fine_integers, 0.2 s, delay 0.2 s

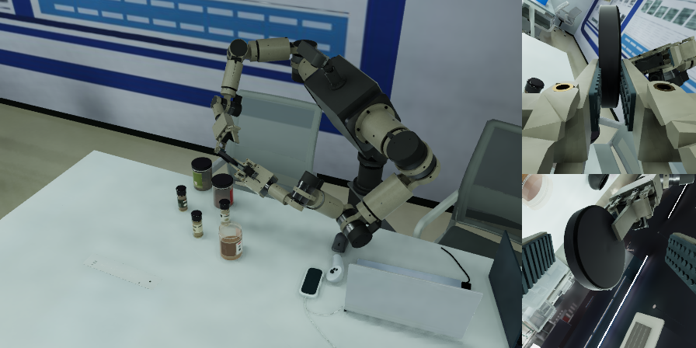R 482 11 298, 11 98 -14, -54 18 82, 74. L 491 89 292, 34 -94 0, -78 -28 56, 12. Camera 927 1531 1276, -29 -77 -56, -94 35 0
48220,1083,29806,-4925,20222,16936,7438,49127,8933,29181,15914,-5142,10215,1175

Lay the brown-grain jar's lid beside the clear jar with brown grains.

48096,1033,29968,-2115,21450,17925,7555,49127,8930,29224,15555,-7166,11995,0
